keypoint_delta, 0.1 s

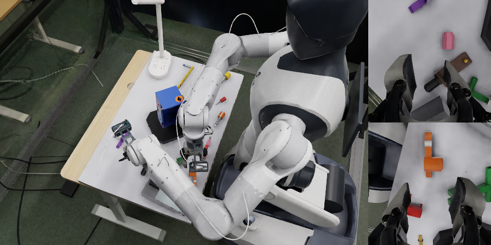R 39 1167 554, 1 96 -29, -100 0 -3, 54. L -200 1136 600, -30 84 46, 84 0 54, 38. Camera 1244, 0 84 54, 100 0 0

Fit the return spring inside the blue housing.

R498505497496501502505500501 L500500500504500503496500498
